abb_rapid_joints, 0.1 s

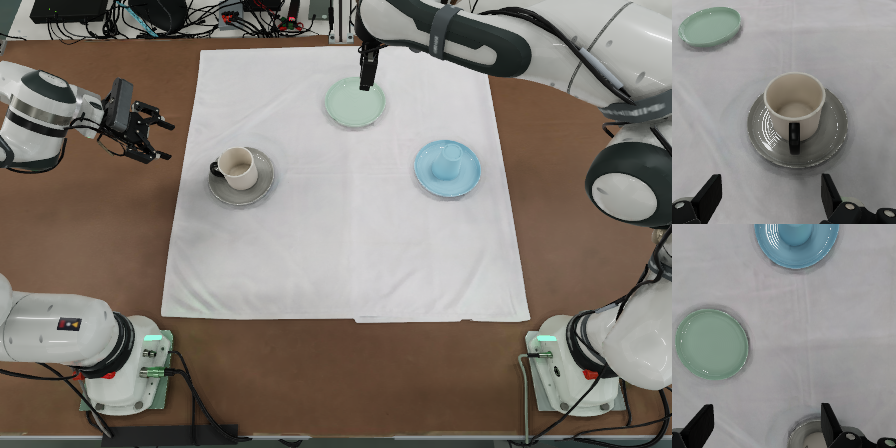R joints 35 29 8 -71 -1 104 138, 541 -40 332, 2 9 -100, -100 9 -1, 89. L joints -3 5 9 -138 -55 125 136, 483 446 160, 6 -66 -75, -100 -2 -6, 83. Camera -93 11 1018, 38 2 -93, 0 -100 -2
T_ROB_R: MoveAbsJ [34.5,28.6,8.3,-71.1,-1.1,104.5,138.0], vmax, fine, tool0;
T_ROB_R: g_MoveTo 88.8;
T_ROB_L: MoveAbsJ [-2.8,4.7,9.3,-137.7,-54.9,124.7,136.1], vmax, fine, tool0;
T_ROB_L: g_MoveTo 83.1;

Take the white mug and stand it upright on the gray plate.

T_ROB_L: MoveAbsJ [-1.6,0.0,10.5,-139.3,-49.8,121.4,132.1], vmax, fine, tool0;
T_ROB_L: g_MoveTo 88.7;
